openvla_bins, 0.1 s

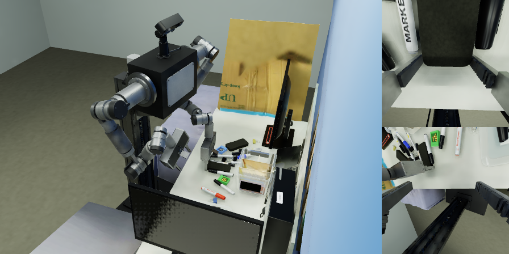R -31 151 1651, 28 44 85, -44 85 -29, 91. L 91 206 1951, 0 82 57, -29 54 -79, 65. Base. Camera 1285, 0 -83 -56

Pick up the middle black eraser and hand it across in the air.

128 128 128 128 128 128 255 129 128 127 128 128 128 177 128 128 128
